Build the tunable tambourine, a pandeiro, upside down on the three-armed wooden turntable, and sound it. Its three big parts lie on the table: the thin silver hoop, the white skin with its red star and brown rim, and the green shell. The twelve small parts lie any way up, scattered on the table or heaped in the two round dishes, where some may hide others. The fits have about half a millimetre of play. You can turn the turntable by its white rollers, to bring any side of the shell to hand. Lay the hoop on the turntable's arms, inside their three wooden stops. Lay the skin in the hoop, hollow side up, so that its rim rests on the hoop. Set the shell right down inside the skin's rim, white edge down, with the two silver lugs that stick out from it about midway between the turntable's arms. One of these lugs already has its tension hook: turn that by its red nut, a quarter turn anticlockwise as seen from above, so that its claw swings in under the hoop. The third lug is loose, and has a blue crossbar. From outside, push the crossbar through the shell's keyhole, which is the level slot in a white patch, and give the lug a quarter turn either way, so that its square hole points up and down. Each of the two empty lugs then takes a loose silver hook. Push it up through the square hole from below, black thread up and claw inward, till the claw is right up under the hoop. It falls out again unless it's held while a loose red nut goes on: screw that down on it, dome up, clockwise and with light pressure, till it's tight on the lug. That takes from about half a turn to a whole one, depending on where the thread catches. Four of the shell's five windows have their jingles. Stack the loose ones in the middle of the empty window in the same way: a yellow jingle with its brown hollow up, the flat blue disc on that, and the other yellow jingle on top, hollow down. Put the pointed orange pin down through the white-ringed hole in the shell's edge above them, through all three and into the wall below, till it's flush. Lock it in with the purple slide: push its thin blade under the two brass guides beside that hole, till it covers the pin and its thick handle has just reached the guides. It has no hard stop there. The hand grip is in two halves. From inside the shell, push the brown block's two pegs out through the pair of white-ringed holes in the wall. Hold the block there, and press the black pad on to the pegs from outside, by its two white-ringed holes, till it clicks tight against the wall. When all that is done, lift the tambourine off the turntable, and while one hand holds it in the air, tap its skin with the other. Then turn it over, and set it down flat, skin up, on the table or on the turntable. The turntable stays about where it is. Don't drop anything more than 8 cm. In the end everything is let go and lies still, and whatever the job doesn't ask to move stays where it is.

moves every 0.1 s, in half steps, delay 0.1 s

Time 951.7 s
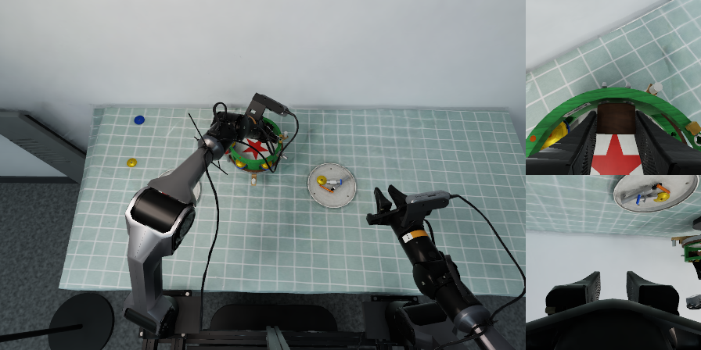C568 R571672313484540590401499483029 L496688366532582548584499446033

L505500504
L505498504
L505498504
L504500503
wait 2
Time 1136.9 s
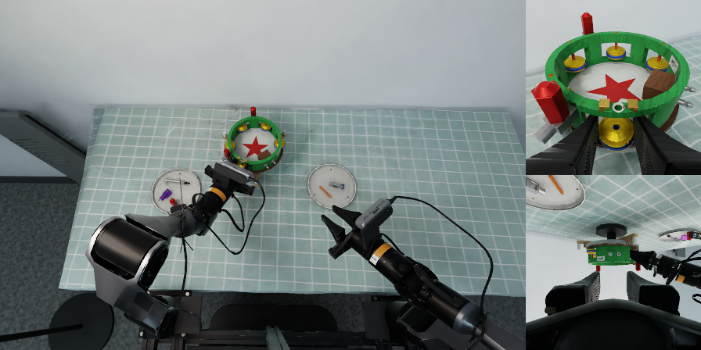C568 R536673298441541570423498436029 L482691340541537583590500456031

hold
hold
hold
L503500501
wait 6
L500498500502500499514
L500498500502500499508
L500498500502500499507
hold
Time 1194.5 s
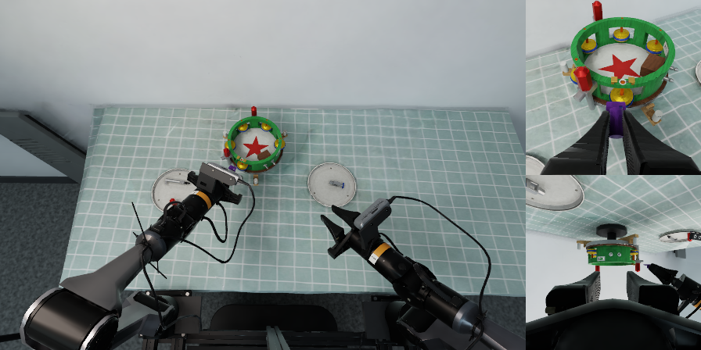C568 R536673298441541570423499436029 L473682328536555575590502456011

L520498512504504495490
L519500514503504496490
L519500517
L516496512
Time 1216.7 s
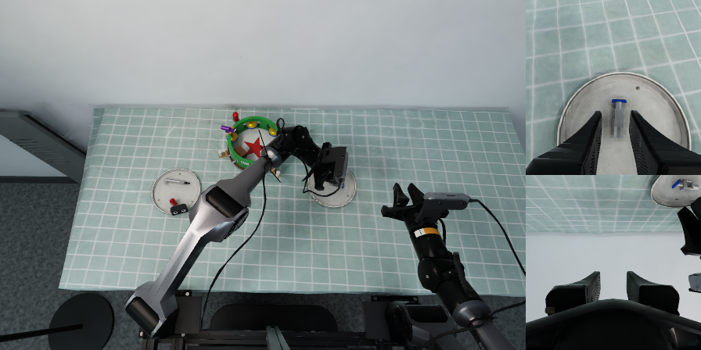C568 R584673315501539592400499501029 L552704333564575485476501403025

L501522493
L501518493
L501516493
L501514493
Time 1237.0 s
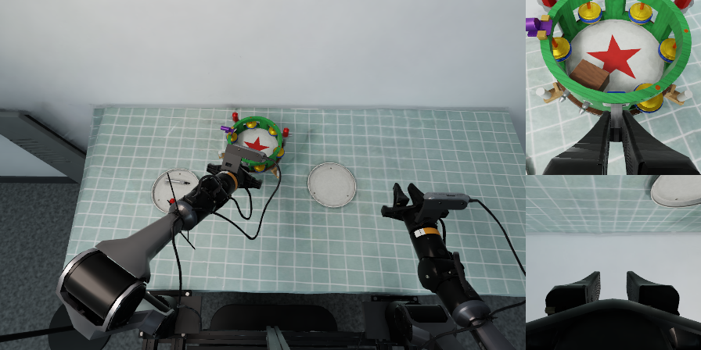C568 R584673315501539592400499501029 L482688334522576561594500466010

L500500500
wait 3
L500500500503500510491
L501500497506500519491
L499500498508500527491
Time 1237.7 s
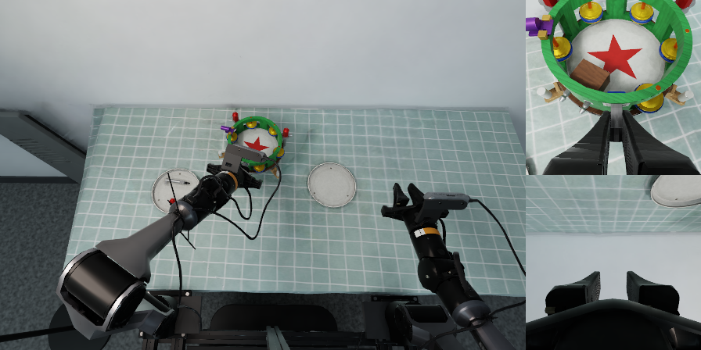C568 R584673315501539592400499501029 L482688334520576562594502466010

L497500499510500531491
L497500499512500530491
L497500499512498530491
L497500499512498530491
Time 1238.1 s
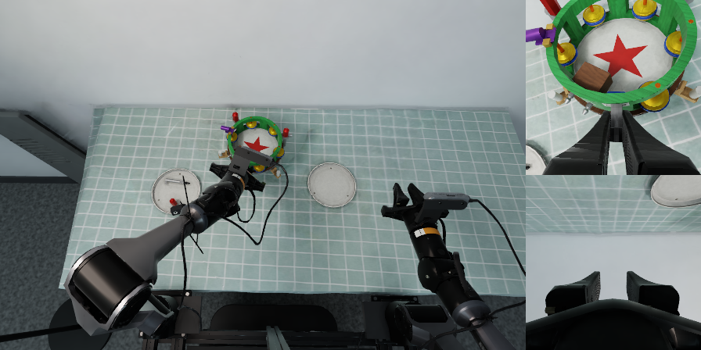C568 R584673315501539592400499501029 L482688334509575566592519466010

L497498499512498530491
L497498499512500530491
L497498499511500533491
L497498499511500533491
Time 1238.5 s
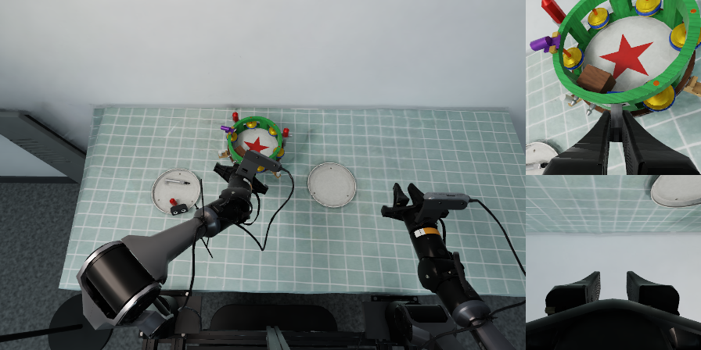C568 R584673315501539592400499501029 L481687334497571570588535468010

L500498500513500532491
L500498500512500530491
L500498500512500530491
L500498500513500532491
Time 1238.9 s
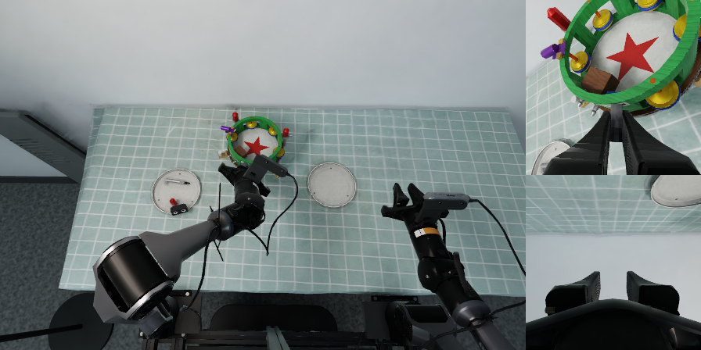C568 R584673315501539592400499501029 L481687334486566574581551470010

L502498499513502532491
L502498499513502532491
L502498499512502530491
L502498499509502520491
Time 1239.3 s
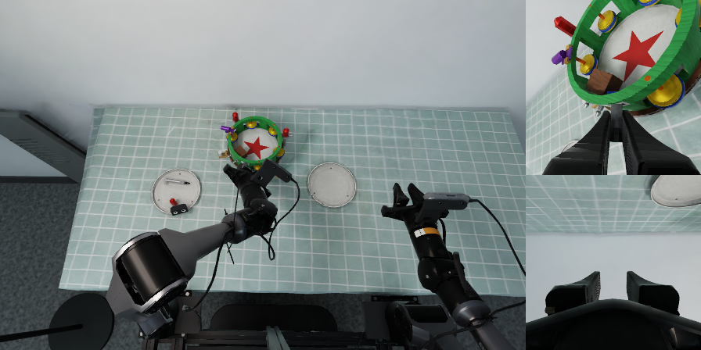C568 R584673315501539592400499501029 L481687334475558577571565474010

L502498499507502512491
L502498499503502505491
hold
hold
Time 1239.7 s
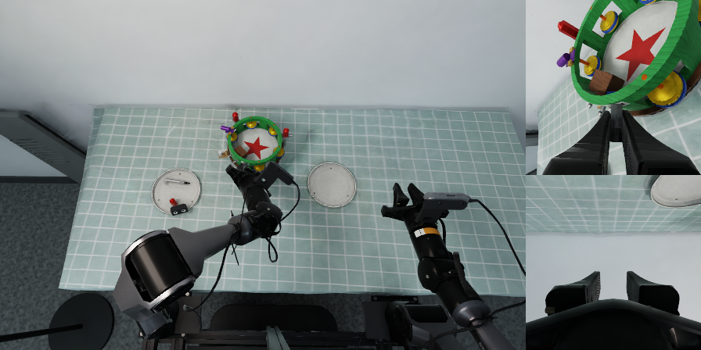C568 R584673315501539592400499501029 L481687334472555579567570475010

hold
L502498499504500503520
L502498499503500501520
L502498499503500501515
L496496500
L496496500
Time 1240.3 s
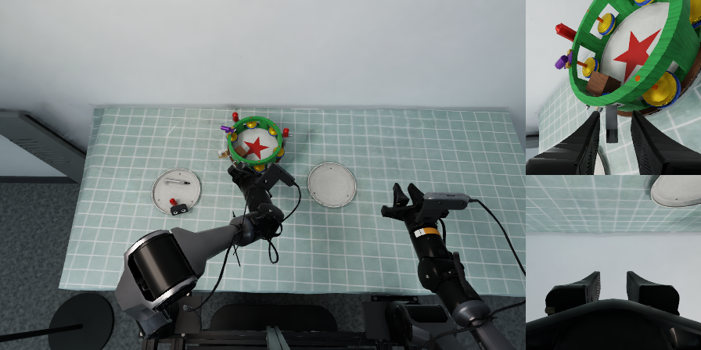C568 R584673315501539592400499501029 L482687334473554579566571474028

L496498500
L496498500
L496500500492496486500
L496500500485496474500
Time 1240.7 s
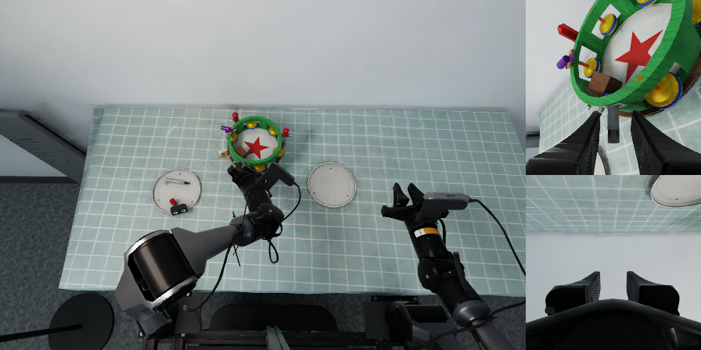C568 R584673315501539592400499501029 L482687334472554579566571475028

L497502499479496462500
L497500499477496458500
L501502497476498456500
L505502497476500456500
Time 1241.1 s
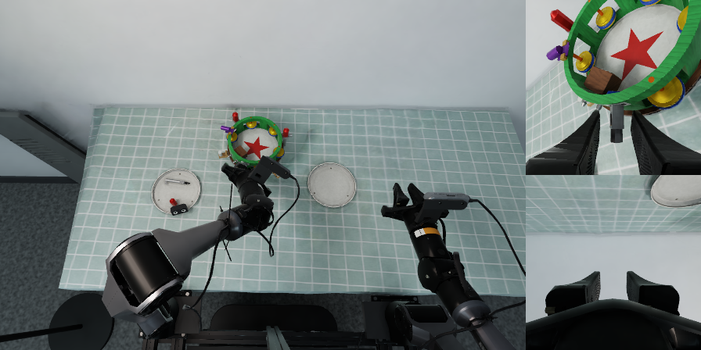C568 R584673315501539592400499501029 L481688334480566573579555472028

L507502496475500455500
L507500496477502454500
L508498498479502454500
L512496500483504452500
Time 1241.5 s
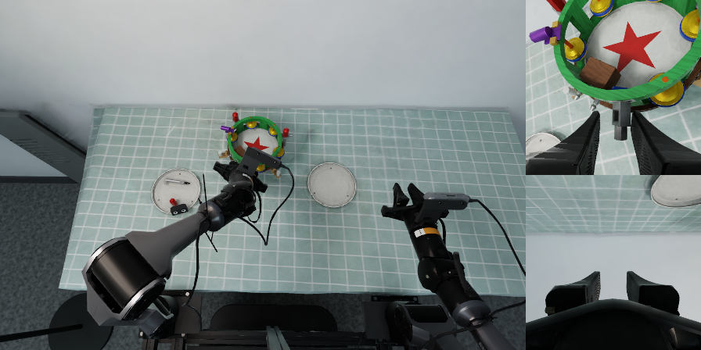C568 R584673315501539592400499501029 L480688334494578563589532468028

L512496500485504451500
L512494500486504450500
L511490503489504451500
L510486506491502450500
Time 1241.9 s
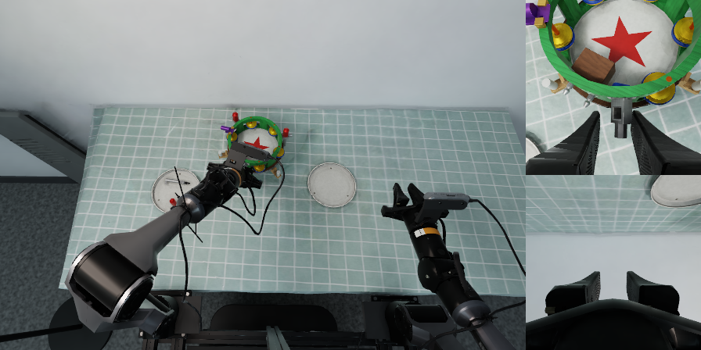C568 R584673315501539592400499501029 L480690333514584553594505466028

L508486507492502452500
L505484509492500452500
L503484510493498454500
L501488506490498453500
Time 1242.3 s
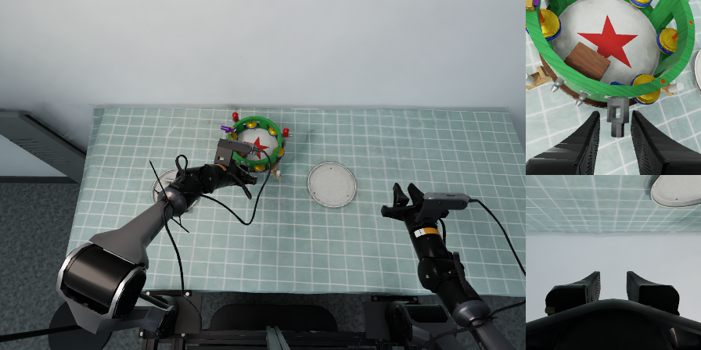C568 R584673315501539592400499501029 L482689332537581546591478466028

L502492503488500454500
L502498503486500455500
L504498503486500455500
L503498501486500455500
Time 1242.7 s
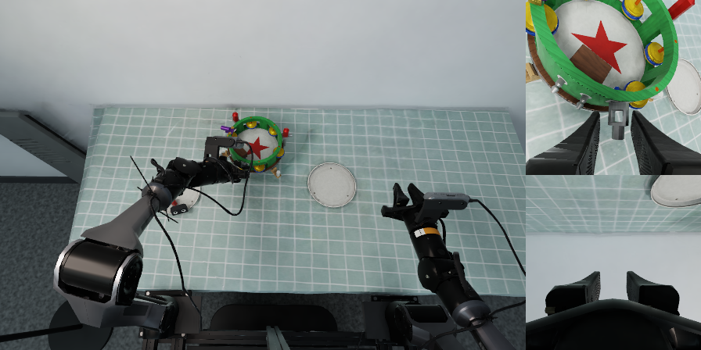C568 R584673315501539592400499501029 L482688333555573540583453470028

L501496502486500455500
L500496504488500454500
L500496504493500467500
L500496504497498483500
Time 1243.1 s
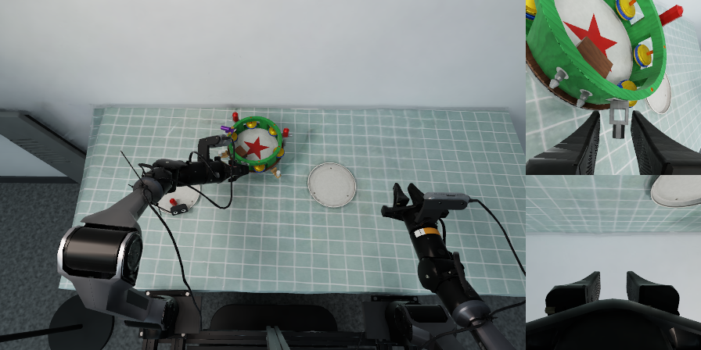C568 R584673315501539592400499501029 L482689333572561534569433475028

L498496505501498493500
L498496505
L498496505
L497498506
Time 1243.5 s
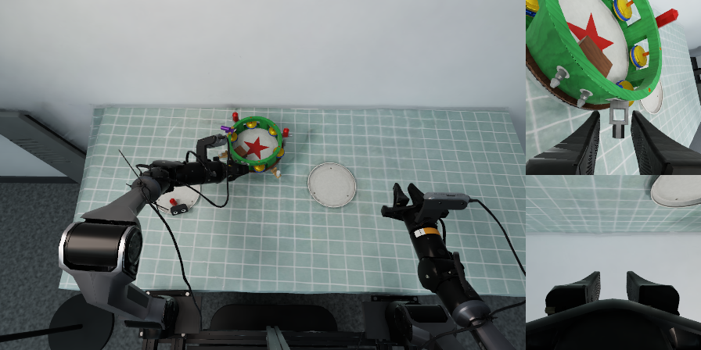C568 R584673315501539592400499501029 L482688333574558533566429475028

L498498505
hold
hold
hold
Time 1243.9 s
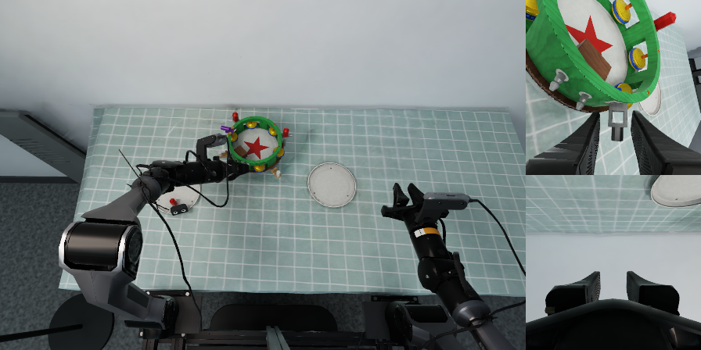C568 R584673315501539592400499501029 L483688333575557534566429475028

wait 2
L501500497
L503498498
L503498498500500500494
L503496498500500500494
hold
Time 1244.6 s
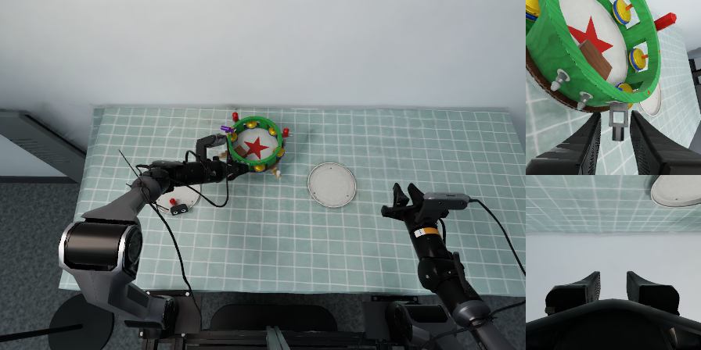C568 R584673315501539592400499501029 L482688333575557534566429476025

hold
hold
hold
L500498500500500500477
L500498500500500500477
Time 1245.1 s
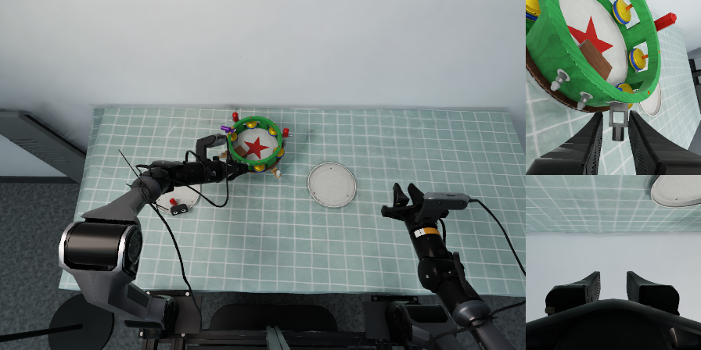C568 R584673315501539592400499501029 L483688333575557534566429475019

L498500501501498502485
L498500501501498502485
L498500501501500502485
hold
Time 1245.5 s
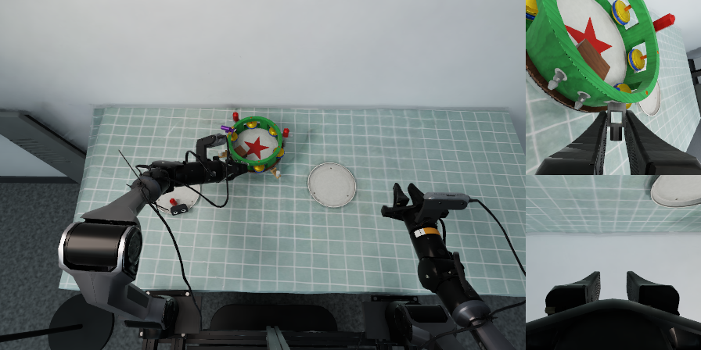C568 R584673315501539592400499501029 L483688333575557534566429475016

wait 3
L498500501503500510490
L498500501508500518490
L498502501510498526490
L498502501512500530490
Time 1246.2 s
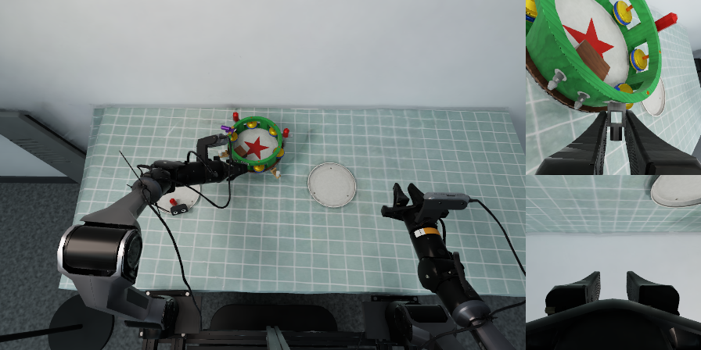C568 R584673315501539592400499501029 L483688333571560536570433474016

L498500501512500530490
L498500501512500530490
L499500503512500530490
L499500503512500530490
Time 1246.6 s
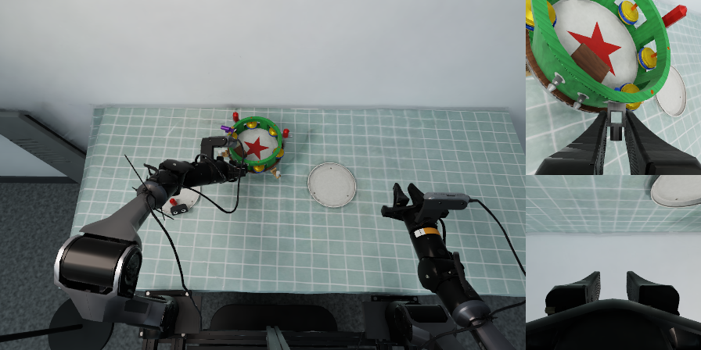C568 R584673315501539592400499501029 L482688333560569540580447471016

L499500503512500530490
L500498504512500530490
L500498504512500530490
L500498504512500530490
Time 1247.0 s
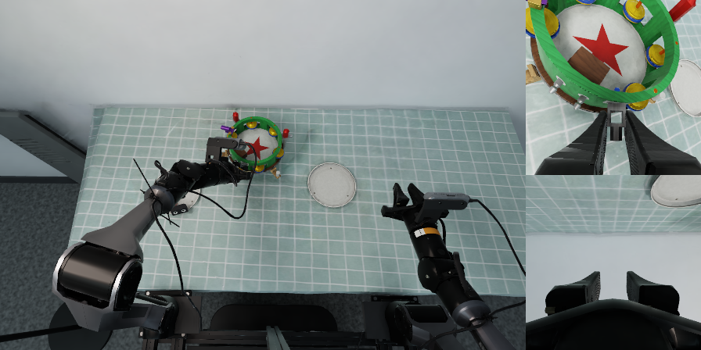C568 R584673315501539592400499501029 L482688333548575545587463469016

L500496504512502530490
L504498503512502530490
L504498503512502530490
L504498503511502528490
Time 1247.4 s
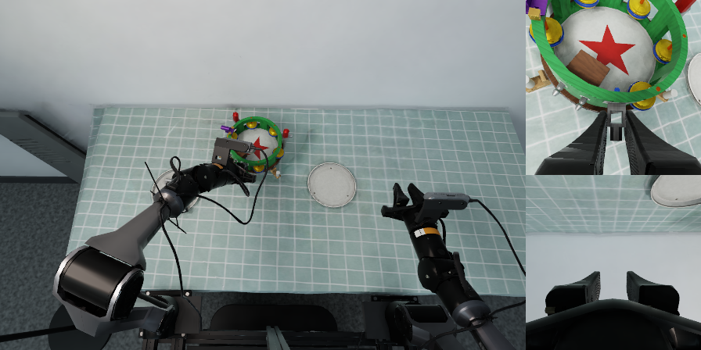C568 R584673315501539592400499501029 L482688333536580549592480466016

L503498501511502528490
L503498501511502528490
L503498501509500520490
L503498501504500511490
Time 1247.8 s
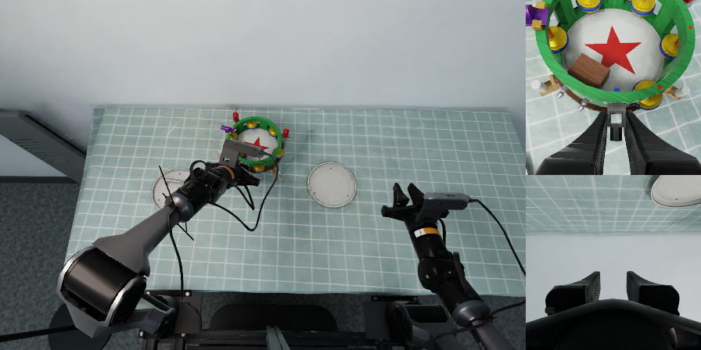C568 R584673315501539592400499501029 L481688333523581554594496465016

hold
hold
hold
L504498503
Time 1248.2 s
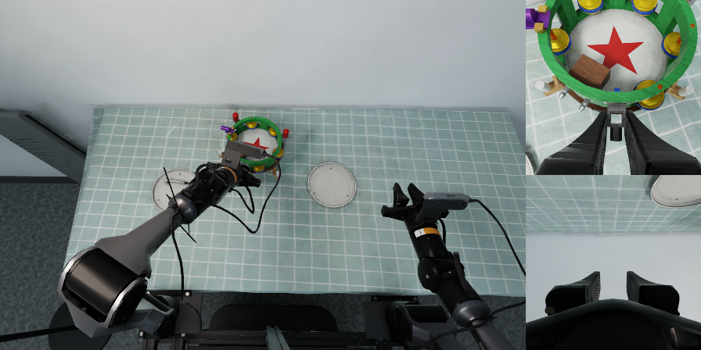C568 R584673315501539592400499501029 L481688333521581555594499466016

L504498503
L504498503
hold
hold
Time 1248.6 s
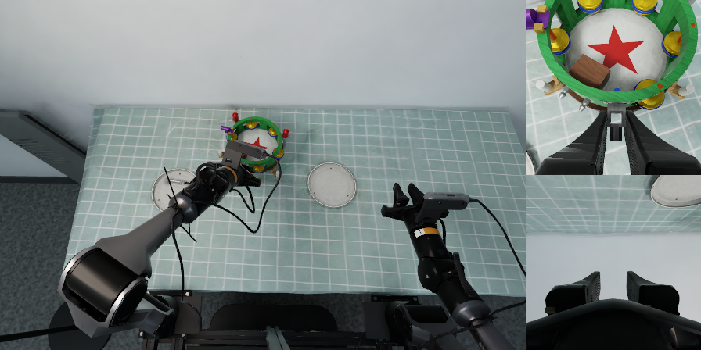C568 R584673315501539592400499501029 L481688333520582554594500466016

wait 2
L503500501502502499515
L503500501502502499515
L503500501502502499512
hold
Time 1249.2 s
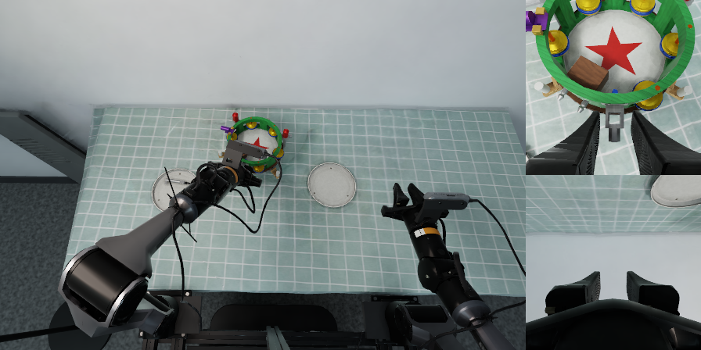C568 R584673315501539592400499501029 L482688333521581555594500465029

hold
hold
L497502499
L497502499
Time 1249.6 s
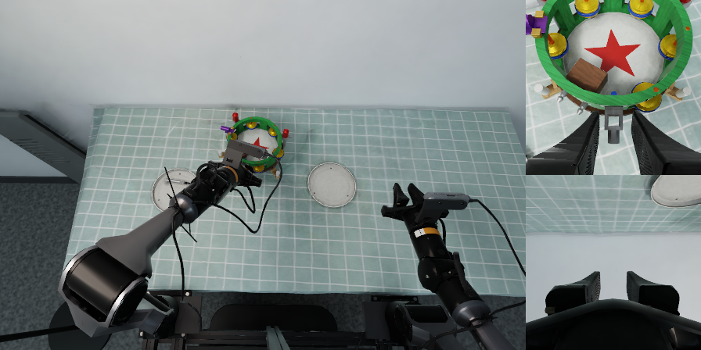C568 R584673315501539592400499501029 L482687334521581555593500464029

L497502499
L497502499
L497502499
hold
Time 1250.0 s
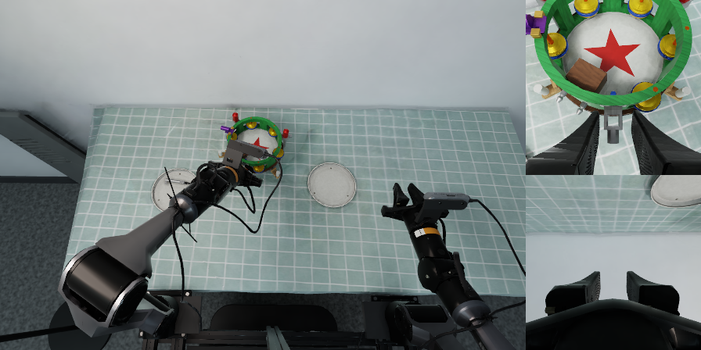C568 R584673315501539592400499501029 L482687333521581555593500464029

hold
L492476486
L487448473
L478410464499504503500
L472384463499506503500
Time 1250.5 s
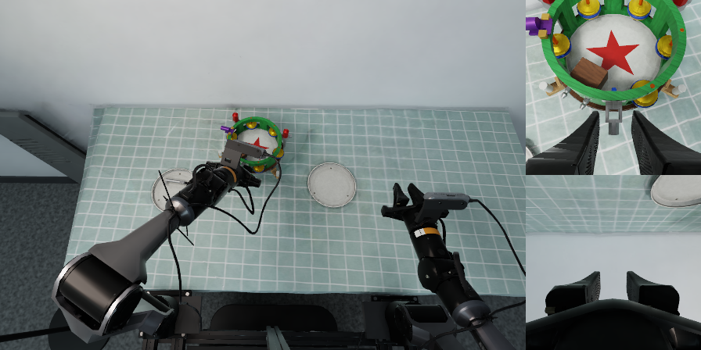C568 R584673315501539592400499501029 L481683331521581555593500464029

L468370475499518503500
L461370483497528504500
L458398498497540504500
L458424507497548504500
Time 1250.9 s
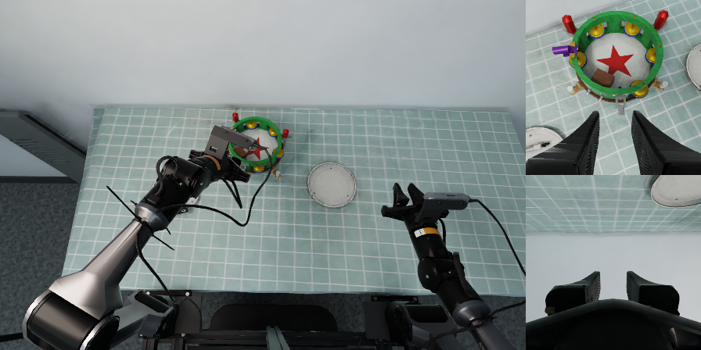C568 R584673315501539592400499501029 L475664329525582552590501456029

L463460520497552504500
L467484527496552505500
L473518538496552505500
L473538542496552505500
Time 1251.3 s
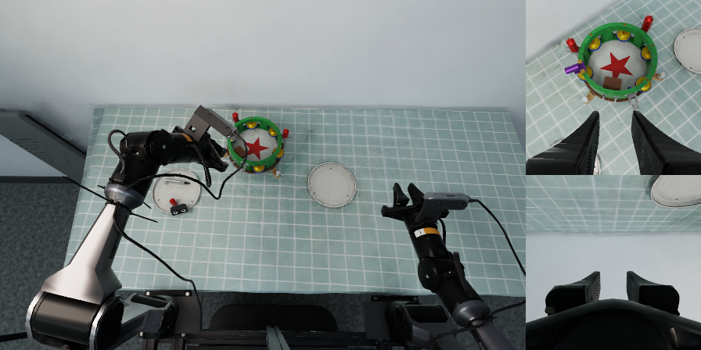C568 R584673315501539592400499501029 L469657333536583543575502434029

L480556543497546504500
L485564543497542502500
L489564538497536502500
L494568535498528501500
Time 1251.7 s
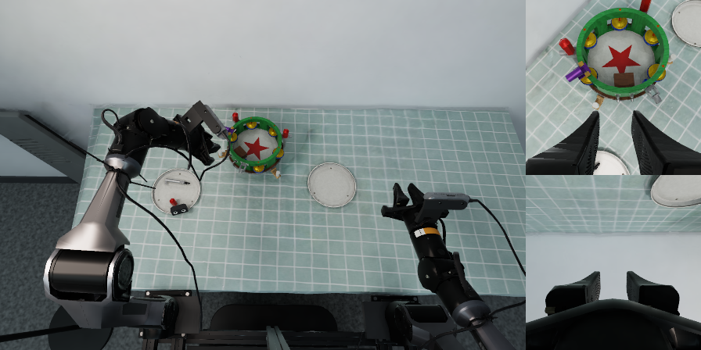C568 R584673315501539592400499501029 L464666341544584532557502418029

L497572531498522501500
L499576530498520501500
L499552523499512498500
L501552522502508499500
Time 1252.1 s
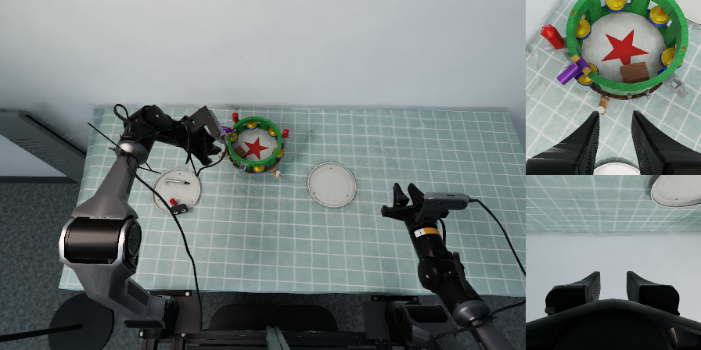C568 R584673315501539592400499501029 L464679345547585524546500411029

L504552523
L504556520502504499500
L505556513
L504542507497504499500
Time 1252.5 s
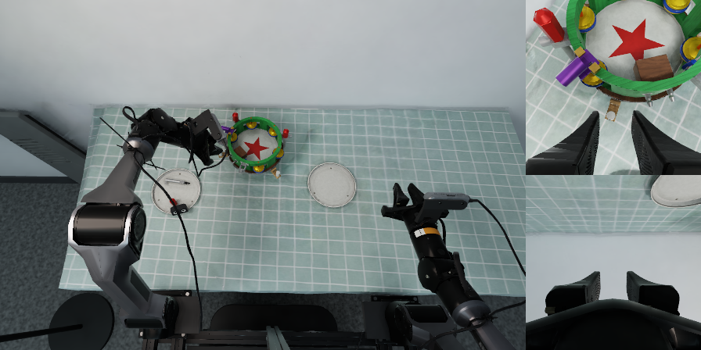C568 R584673315501539592400499501029 L463687349547585524544501410029

L506534503
L505530502
L504526500
L505524497
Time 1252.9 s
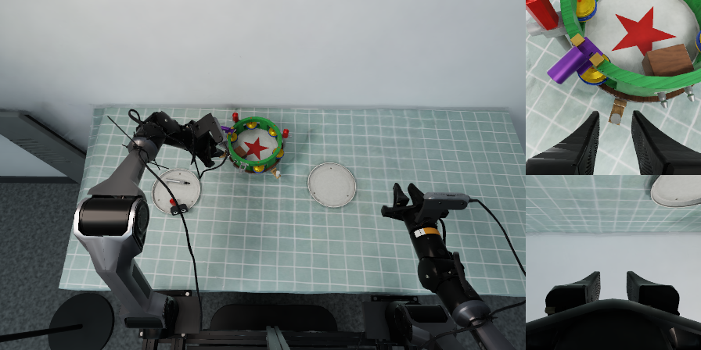C568 R584673315501539592400499501029 L463693351547585524543501410029

L504522495
L504522495
L506522494
L506522494
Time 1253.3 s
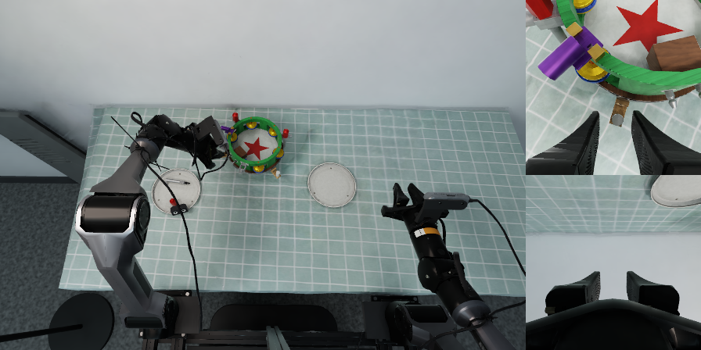C568 R584673315501539592400499501029 L463696351547585524543501410029

L506516494
L506510494
L506504494
L506504494
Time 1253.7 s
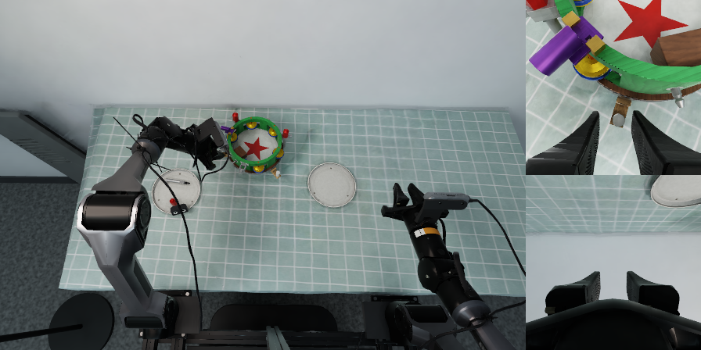C568 R584673315501539592400499501029 L463698351547585524543502410029

L506504494
L504502495
L503502496
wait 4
L500498500500502500482
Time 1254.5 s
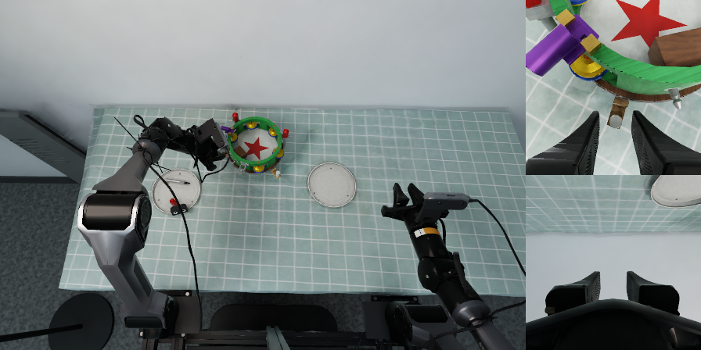C568 R584673315501539592400499501029 L464698351548585523543501410029

L500498500500502500482
L503500485498488501490
L508500468497474504500
L514500456494462506500
